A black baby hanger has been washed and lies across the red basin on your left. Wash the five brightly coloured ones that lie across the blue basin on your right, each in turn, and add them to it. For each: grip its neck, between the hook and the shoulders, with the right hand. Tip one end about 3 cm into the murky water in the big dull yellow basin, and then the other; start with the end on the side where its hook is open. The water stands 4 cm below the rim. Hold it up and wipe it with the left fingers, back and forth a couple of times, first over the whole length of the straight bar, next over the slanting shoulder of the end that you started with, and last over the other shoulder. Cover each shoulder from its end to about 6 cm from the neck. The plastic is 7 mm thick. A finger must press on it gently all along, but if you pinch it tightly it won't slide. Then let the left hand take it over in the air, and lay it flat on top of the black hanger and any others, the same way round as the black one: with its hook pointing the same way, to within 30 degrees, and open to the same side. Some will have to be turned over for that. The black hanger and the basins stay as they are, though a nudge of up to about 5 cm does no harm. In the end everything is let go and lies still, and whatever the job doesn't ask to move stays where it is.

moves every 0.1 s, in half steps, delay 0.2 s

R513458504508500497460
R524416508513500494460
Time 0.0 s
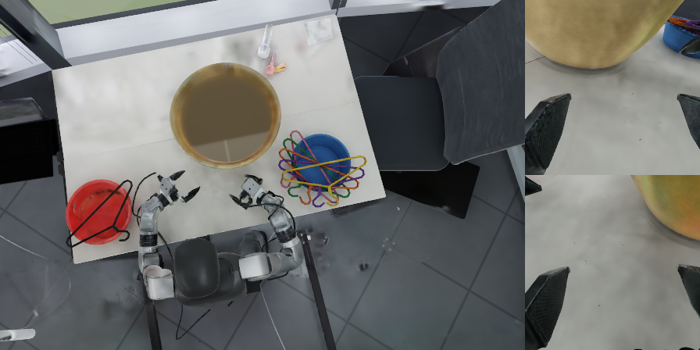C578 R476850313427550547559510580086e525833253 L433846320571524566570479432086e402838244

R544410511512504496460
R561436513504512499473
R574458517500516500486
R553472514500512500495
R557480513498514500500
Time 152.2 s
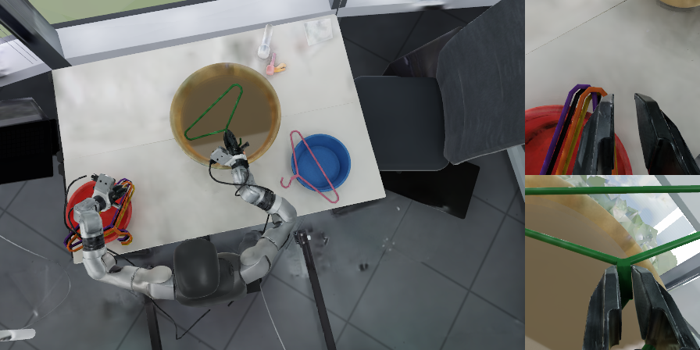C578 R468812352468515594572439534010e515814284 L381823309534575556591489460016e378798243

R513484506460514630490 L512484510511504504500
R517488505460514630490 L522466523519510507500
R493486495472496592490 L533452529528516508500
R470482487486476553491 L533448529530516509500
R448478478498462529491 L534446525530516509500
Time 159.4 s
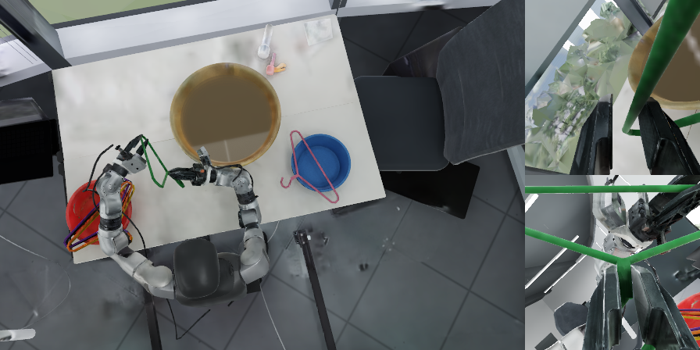C578 R429787311410457494463569562010e489826284 L408783340543519588557570457018e386799260

L474506516500490502500
L497464478508500499500
L519430442513508494500
R497504505 L539404425520514487500
R495508509 L557396414522522486500
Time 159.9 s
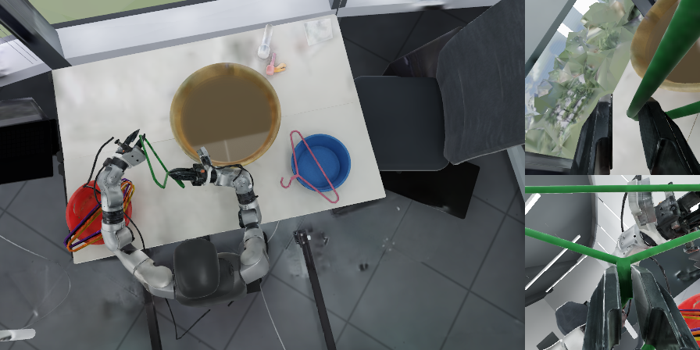C578 R430786310411455493461568562010e489826284 L404788345537523590557570458018e387799262

R497506507 L561392411522522486500
R499506504 L557394410522522486500
R498506502 L557398410522522486500
R498504502 L552396409522520486500
R498504502 L550398409520520487500
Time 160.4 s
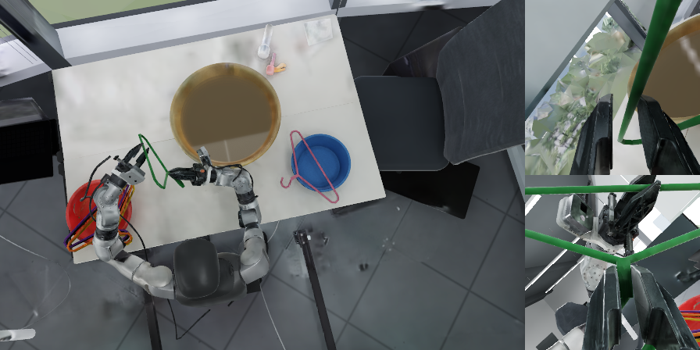C578 R429786311411456494462568562010e489826284 L414770328551509586557570458017e383796255

L548396409520520487500
L547400412520520487500
L538412423518516487500
L532424432514514488500
L505472479505504495500
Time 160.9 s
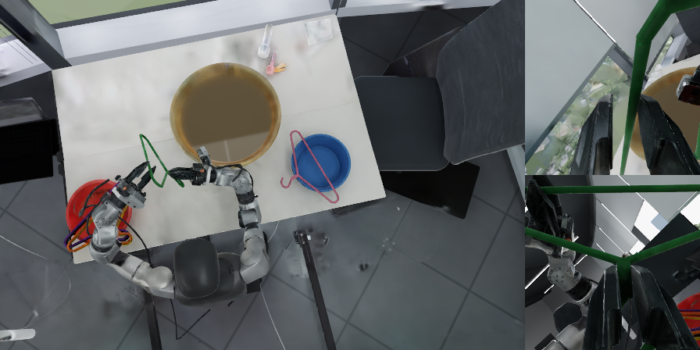C578 R429787311410457495463569562010e489826284 L425750309564494577557571459018e382791254

L479516522496494501500
L476520528498492502500
R501494496 L472532539494488503500
R503488493503496504490 L465546550490486504500
R503488493503496504491 L459556559489484506500
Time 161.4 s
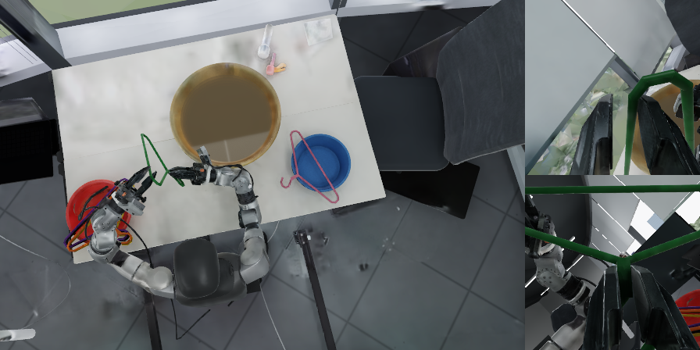C578 R429788312409459496465570562010e489827284 L427747306565491575557571459017e382790254

R503490495 L461556559489484506500
R501494496 L459558561489484506500
R502496498 L459558561489482506500
R502496498 L457558561491482506500
L457556560491482506500
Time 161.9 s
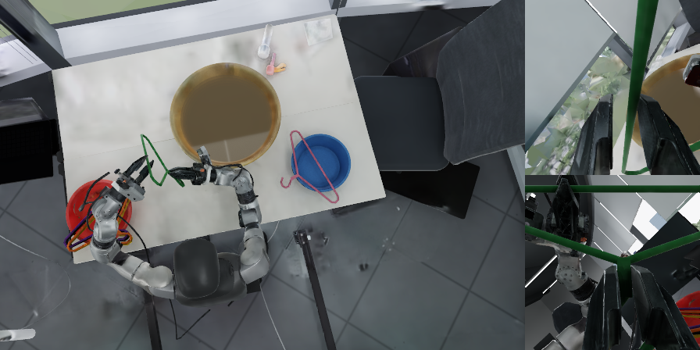C578 R429787312410458495464569562010e489826284 L421759318559500581557571458017e382794254

L455556560491482506500
L457554560491482507500
L453556560491480507500
L453556558491482507500
L452554556491482507500
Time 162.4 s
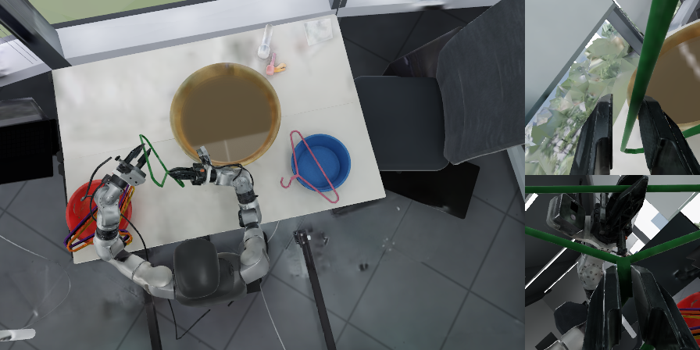C578 R429787311410457494463569562010e489826284 L414772330551510586557571458017e383797256

L455552558491482507500
R498504502 L454548556491482507500
R498504502 L456548556493484507500
R498504502 L454548556491484507500
R498504502 L466528538497488507500
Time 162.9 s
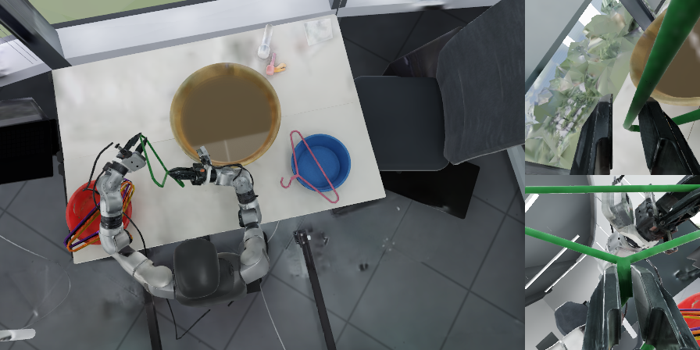C578 R429787311410457494463569562010e489826284 L406785342541520589558570458017e386799261

R498504502 L488488498502496502500
R499502496 L503458467508500497500
R499502496 L521428440513508490500
R498504502 L541410427518516487500
R499506506 L556396416522520486500
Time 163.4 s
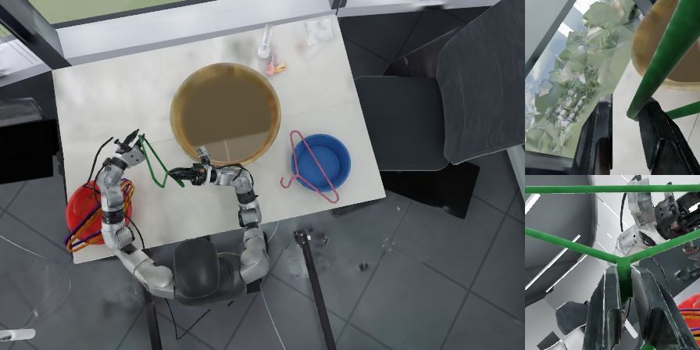C578 R429786311410456493462568562010e489826284 L403788345537523590557570458017e388799262

R499506504 L557398414522522486500
R499506504 L557398412522522486500
R498504502 L555398412520522487500
R500504502 L551402413520520487500e497486492
L551402413520520487500e500484500
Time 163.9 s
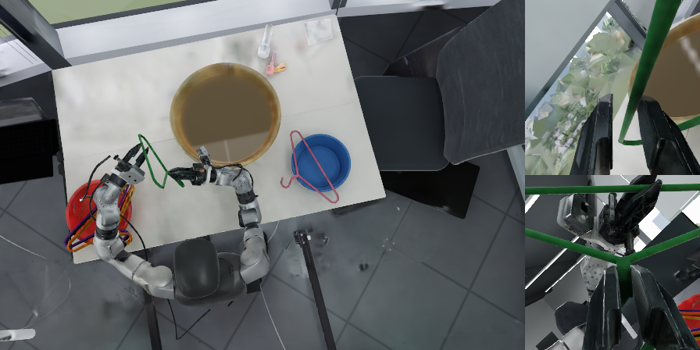C578 R429786311410456494462569562010e489826284 L414771328550509586558570458017e383797256

L549402411520520487500
L547400412518518487500
L536414423517516489500
L530426434515514490500
L517468457507508493500
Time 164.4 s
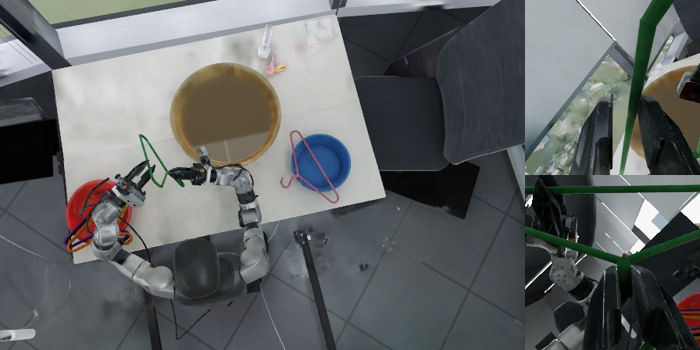C578 R429787311410457494463569562010e489826284 L425751310563494577557571459018e383793255

L510498472
L481526473502496500500
R500496500 L460540466501494504500
R500494500 L454534465501496506500
R500494500 L475536484508496511500
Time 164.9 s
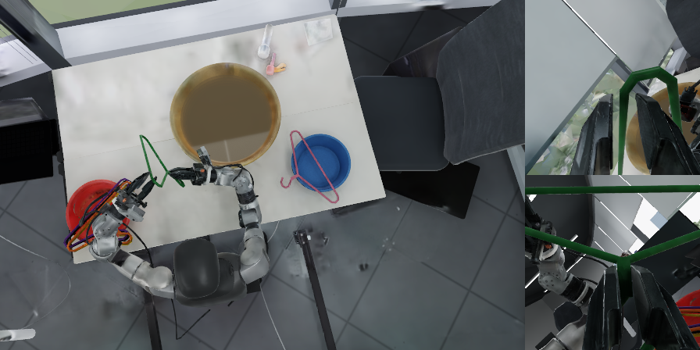C578 R429788311410458494464570562010e489826284 L425748302564489576559570460017e382793254

R500494498 L489550510510492515500
R500496498 L494560525511488517500
R500496498 L493560530513488516500
R500496498 L491564532511486517500
L493562532511486517500
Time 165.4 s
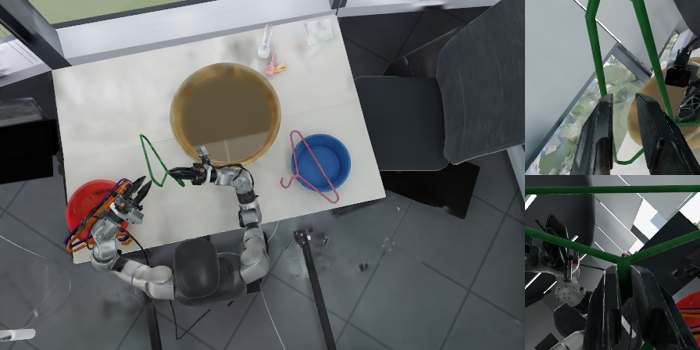C578 R429787311410457495464569562010e489826284 L420761303560492579555576466017e380803247

L495564531511486518500
L495566533511488517500
L495564531509488517500
L497542521506492513500
L499534516506494511500
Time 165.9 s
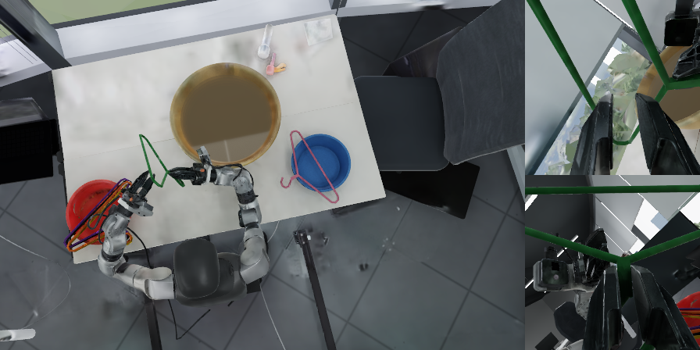C578 R429787311410457494463569562010e489826284 L418775310552493585550583476017e381813243

L498534514503494508500
L497536517503494508500
L496530515503494508500
L496524511501496506500
L497522509501498504500
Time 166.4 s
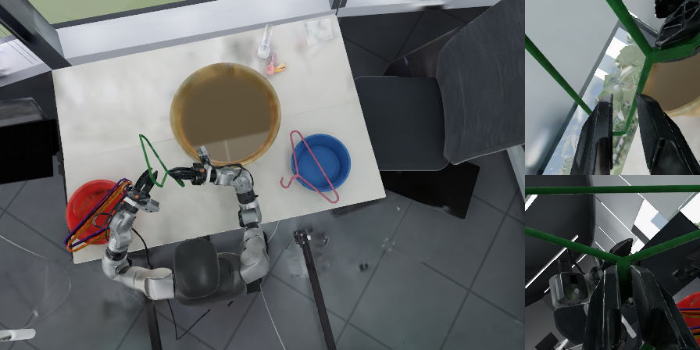C578 R429787311410457494463569562010e489826284 L418783314548493587545588482017e382817242

L497520509501498504500
L497520509
L497518509501496504500
L499516506
L501512504
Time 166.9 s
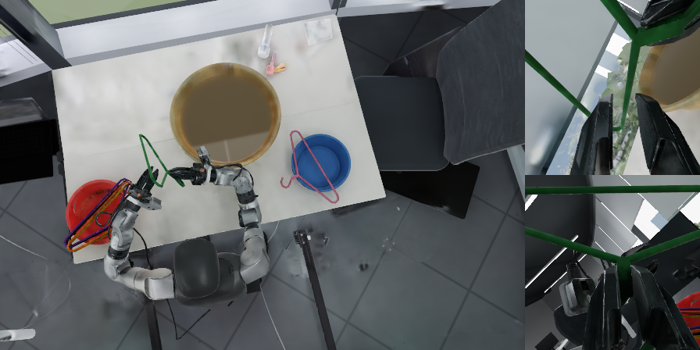C578 R429787311410457494463569562010e489826284 L417787316546493588542589485017e382818241

L500508500
L500504500
hold
hold
hold
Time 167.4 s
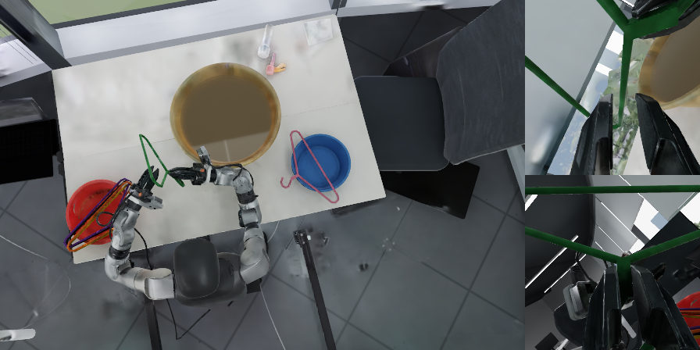C578 R429787311410457494463569562010e489826284 L417789316545494589542590485017e383819242

L514498526
L529496552502498498500
L530498562
L513502543
L497492521
L476502528496496501500
L459514547496492501500
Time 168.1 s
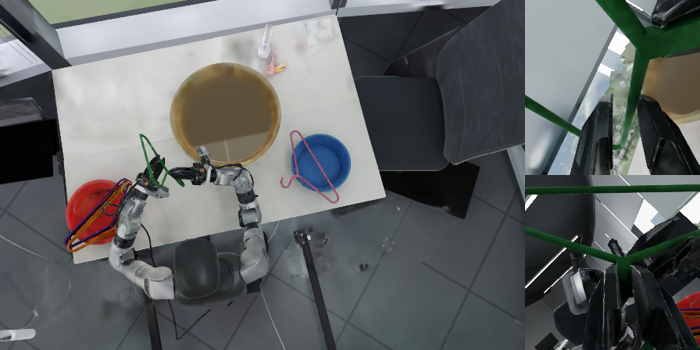C578 R429787311410457495463569562010e489826284 L421787325545492589543589486017e385818250

L464512540498494500500
L463512544500492500500
L459514549500492502500
L451518562498490502500
L445522563498488502500
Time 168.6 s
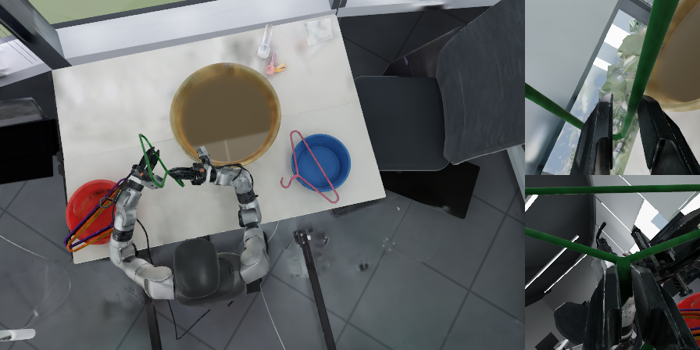C578 R429787311410457494463569562010e489826284 L415791333542496591543589484017e386816253

L445522563498488500500
L460512543500492500500
L498490498502500500500
L524470462506504499500
L530464457506504499500
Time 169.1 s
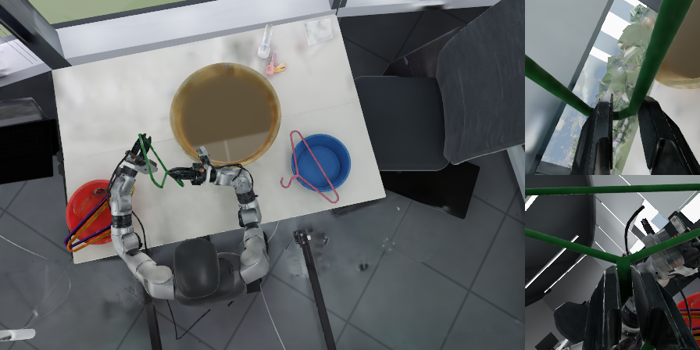C578 R429787311410457494463569562010e489826284 L407797345537499593542589484017e389814259

L541456449508508497500
L546454444508510497500
L552452433510512496500
L541458451508510497500
L541460449508510497500
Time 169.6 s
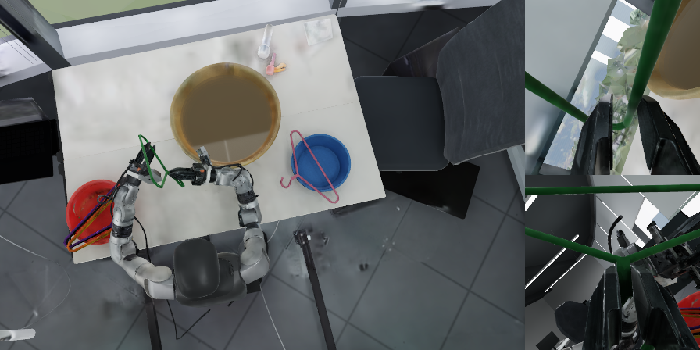C578 R429787311410457494463569562010e489826284 L413793335539497592542589485017e386816254

L542462445506508497500
L537466450506508499500
L505486493504502499500
L473506533500496500500
L468510540500494500500
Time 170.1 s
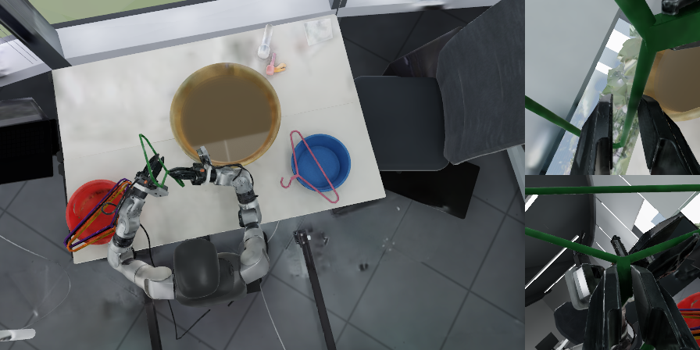C578 R429787311410457494463569562010e489826284 L421787325545494589542589485017e385816250

L459516547500490500500
L456516554500490502500
L449518563498488502500
L459512547498490502500
L459514545500490500500
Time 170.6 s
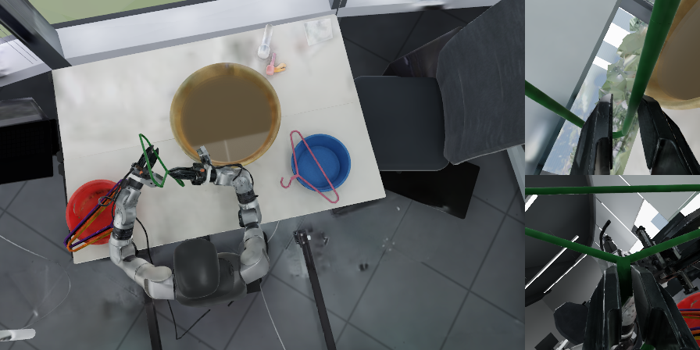C578 R429787311410457495463569562010e489826284 L414792335541496591542589484017e386816254

L456514552500492500500
L464508544500494500500
L494492501502498500500
L522470462506504499500
L526466459506504499500
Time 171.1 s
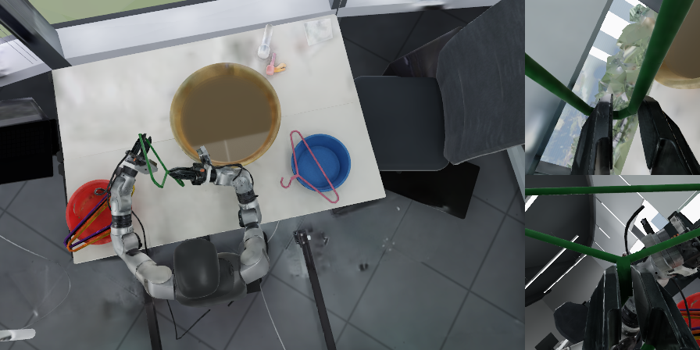C578 R429787311410457494463569562010e489826284 L407797345537499593542589484017e389814259

L541456451508510497500
L546456444508510497500
L552452433510512496500e492514475
L539460453508508497500e498510486
L537460452508508497500
